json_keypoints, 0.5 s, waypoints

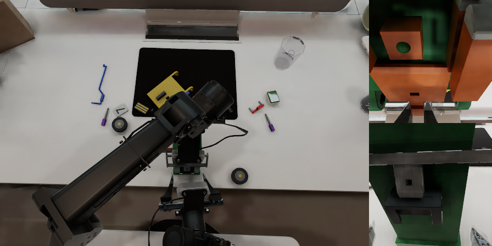R 234 -14 66, 94 13 -31, 11 -99 -8, 86. L 375 -6 168, 38 3 -92, -3 100 2, 10. Camera 143 -4 756, 35 1 -94, 4 -100 0
{"right": {"points": [120.5, -28.8, 103.2, 227.9, 39.1, 70.5, 239.4, -66.2, 62.3]}, "left": {"points": [328.7, -9.0, 278.5, 374.5, 9.0, 168.1, 375.3, -20.7, 167.5]}}

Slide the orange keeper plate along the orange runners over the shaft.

{"right": {"points": [132.0, -14.5, 68.7, 245.9, 43.2, 37.3, 249.9, -64.0, 38.1]}, "left": {"points": [328.5, -7.5, 289.1, 378.1, 4.1, 180.0, 378.9, -15.9, 180.0]}}
